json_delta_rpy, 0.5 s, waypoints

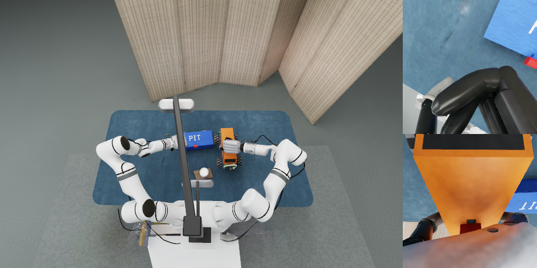R 415 -184 193, 48 0 -88, -2 100 -2, 78, tips -4 76 142, -13 144 153, -14 79 81, -30 80 71, -46 83 61. L 400 138 189, -8 17 -98, 46 -87 -19, 50, tips 2 84 132, 20 130 150, 18 80 81, 34 81 71, 54 79 71. Camera -100 -13 1288, 48 0 -88, -2 -100 -1

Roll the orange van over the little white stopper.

{"right": {"position": {"x": 46.0, "y": -45.2, "z": -8.4}, "rotation": {"roll": 1.0, "pitch": -0.6, "yaw": -7.1}, "grip": 0.33, "thumb": {"thumb_x": 0.0, "thumb_y": -0.1, "thumb_z": 0.0}, "index": {"index_x": -0.1, "index_y": -0.6, "index_z": 0.1}, "little": {"little_x": -0.1, "little_y": -0.1, "little_z": 0.1}}, "left": {"position": {"x": -0.2, "y": 0.0, "z": 0.0}, "rotation": {"roll": -0.1, "pitch": 0.0, "yaw": 0.0}, "grip": 0.59, "thumb": {"thumb_x": -0.1, "thumb_y": 0.2, "thumb_z": -0.2}, "index": {"index_x": 0.1, "index_y": -0.8, "index_z": -0.1}, "ring": {"ring_x": 0.0, "ring_y": 0.0, "ring_z": -0.1}, "little": {"little_x": -0.1, "little_y": 0.0, "little_z": -0.1}}}
